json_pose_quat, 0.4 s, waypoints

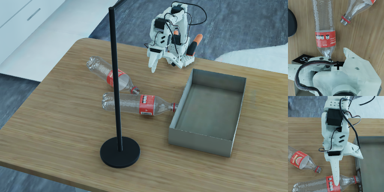R 234 -36 123, 30 -7 -95, -95 -10 -30, 106. Camera 1305 264 946, -73 -23 -64, -29 96 -1
{"arm": {"position": [0.234, -0.036, 0.123], "rotation": [0.077, -0.727, 0.668, -0.137], "gripper": 0.106}}

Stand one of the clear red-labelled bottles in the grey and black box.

{"arm": {"position": [0.267, -0.038, 0.087], "rotation": [0.030, -0.750, 0.657, -0.071], "gripper": 0.102}}
